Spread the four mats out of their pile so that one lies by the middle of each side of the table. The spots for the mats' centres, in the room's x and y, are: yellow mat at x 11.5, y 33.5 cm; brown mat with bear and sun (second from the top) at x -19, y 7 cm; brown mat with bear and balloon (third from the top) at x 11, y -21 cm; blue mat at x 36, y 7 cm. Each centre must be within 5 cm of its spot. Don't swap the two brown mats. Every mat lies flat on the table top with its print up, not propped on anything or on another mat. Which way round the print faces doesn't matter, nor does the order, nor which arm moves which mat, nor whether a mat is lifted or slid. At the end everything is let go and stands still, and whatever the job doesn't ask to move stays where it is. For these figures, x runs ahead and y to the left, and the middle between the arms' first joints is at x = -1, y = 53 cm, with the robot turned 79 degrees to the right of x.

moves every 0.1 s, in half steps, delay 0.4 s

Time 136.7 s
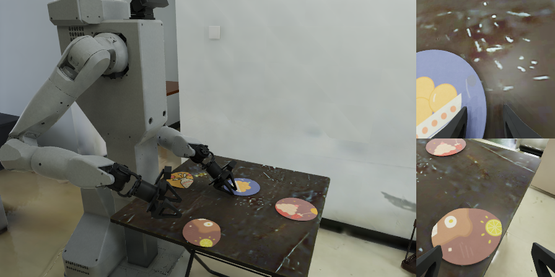C520 R478638465585552506507500400089e335612511 L528667539567570476452516414035e426633638

L502506499
L500508500
L500510500e512500510
L501508502e512500510
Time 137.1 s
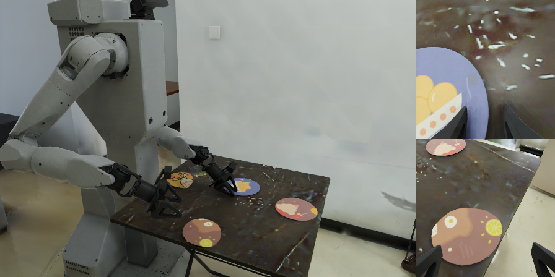C520 R478638465585552506507500400089e335612511 L528668539567570476452516414035e426633639

L501508502
L498508501
L498508501
L498508501
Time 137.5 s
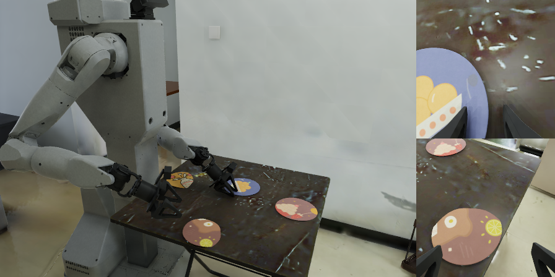C520 R478638465585552506507500400089e335612511 L529668539568569476453517413035e427633639

L498508501
L498508501
L498506501
L499506503
L498506501
L498506501
L498506501
L498506501
L503504508
L507504514501498502500
L513504523
L518502532
L526502548
L530502559
L535500566
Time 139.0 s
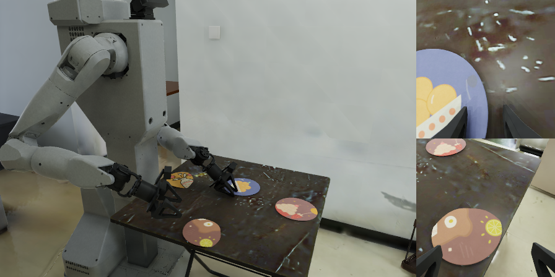C520 R478638465585552506507500400089e335612511 L529668539567569475452515413035e428633641

L534500569
L535500579
L541500587e530484574
L545500594e534480579
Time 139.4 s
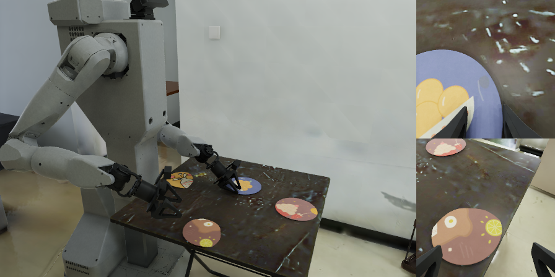C520 R478638465585552506507500400089e335612511 L535668547567569474452515413035e431632647

L549500599
L553500604506496498500
L546500596
L530500570
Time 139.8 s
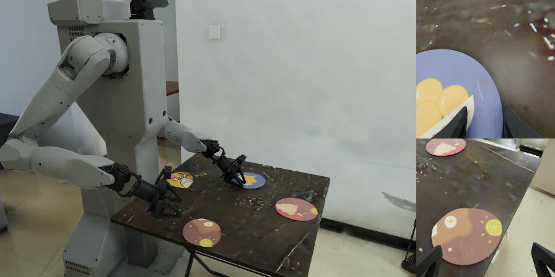C520 R478638465585552506507500400089e335612511 L541668560566570473451512414035e435630658

L524502559e523476556
L512492534e521482539
L507480519
L497464499
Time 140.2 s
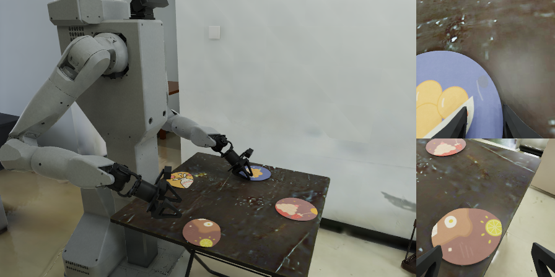C520 R478638465585552506507500400089e335612511 L552668578567569475453515413035e440626670

L491450482
L493460481e507498502
L496482489e508496505
L502492499
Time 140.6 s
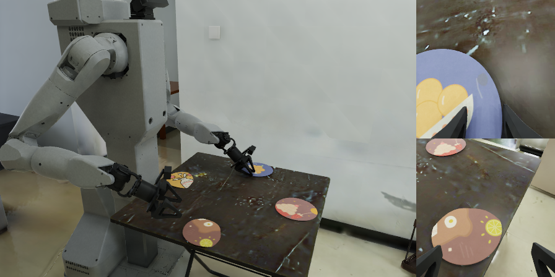C520 R478638465585552506507500400089e335612511 L554667585568570478454517413035e442623676

L504492500
L504492499
L501492497
L501494497
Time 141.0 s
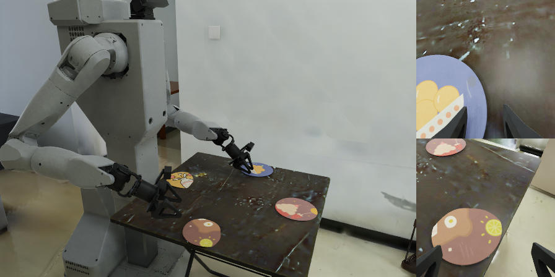C520 R478638465585552506507500400089e335612511 L551663582567571476453515413035e442623676

hold
hold
L494478502500500500540
L491456503500500500540
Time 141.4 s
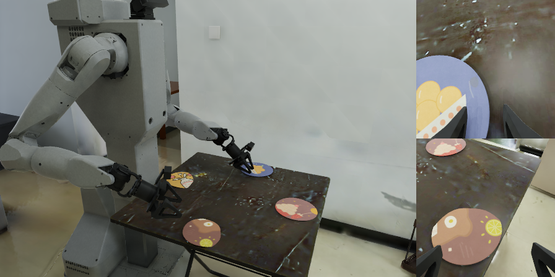C520 R478638465585552506507500400089e335612511 L552663582567571477453516413035e443623676

L477424502500502500540
L474402510500500500522e504486528
L472422506498500501510e511484530
L485448506
L494482507
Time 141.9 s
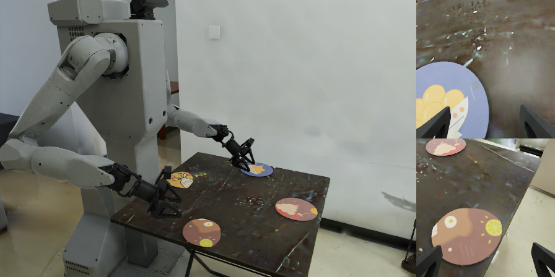C520 R478638465585552506507500400089e335612511 L551654582568570477453516413079e443623677

L494496500e502496506
L496500500e504496505
hold
hold
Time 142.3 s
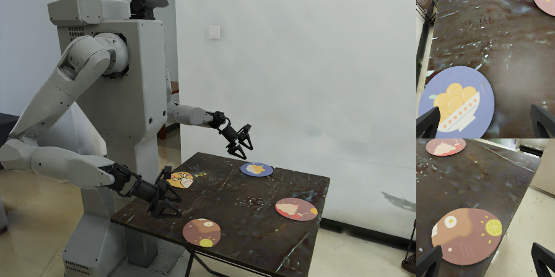C520 R478638465585552506507500400089e335612511 L548642584568569477454517413089e444621681

hold
hold
hold
hold
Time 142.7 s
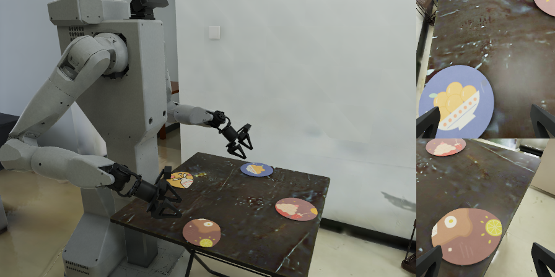C520 R478638465585552506507500400089e335612511 L548642584568570477454516413089e444621681

hold
hold
hold
hold
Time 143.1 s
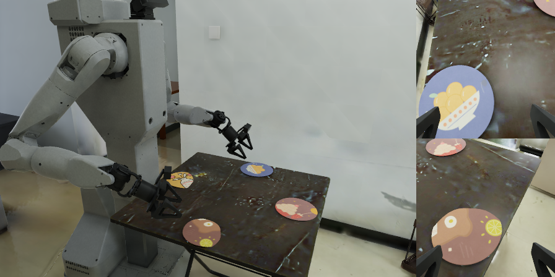C520 R478638465585552506507500400089e335612511 L548641584568570477454516413089e444621681

hold
hold
hold
hold
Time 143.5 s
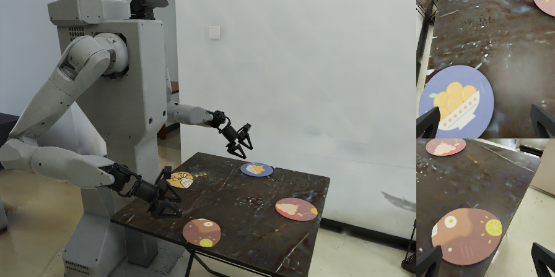C520 R478638465585552506507500400089e335612511 L548641584568570477454516413089e444621681

done
